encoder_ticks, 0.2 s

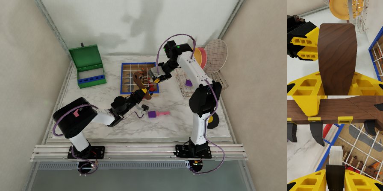R joints 21 119 120 -82 -33 -104, 375 -88 211, -5 55 -83, 83 49 28, 19. L joints -46 101 31 71 0 106, 307 -22 175, 69 -73 1, 20 18 -96, 21. Camera -116 -2 854, 51 -2 -86, -1 -100 2
2282,3398,3410,1110,1675,862,19,1526,3200,2398,2851,2043,3254,21

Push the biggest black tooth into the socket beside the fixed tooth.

2313,3368,3376,1122,1686,899,0,1525,3213,2398,2856,2042,3253,0
